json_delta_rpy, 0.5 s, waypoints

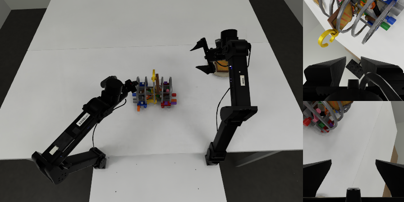R 428 -210 253, 44 62 -65, 56 37 74, 88. L 305 104 227, 79 -39 -47, 1 77 -63, 32. Camera -170 9 908, 49 0 -87, -3 -100 -2

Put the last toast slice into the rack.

{"right": {"position": {"x": 66.9, "y": -92.2, "z": -61.5}, "rotation": {"roll": -27.5, "pitch": -17.7, "yaw": 10.4}}, "left": {"position": {"x": -57.8, "y": -110.6, "z": 37.3}, "rotation": {"roll": -25.5, "pitch": 1.1, "yaw": -1.6}}}
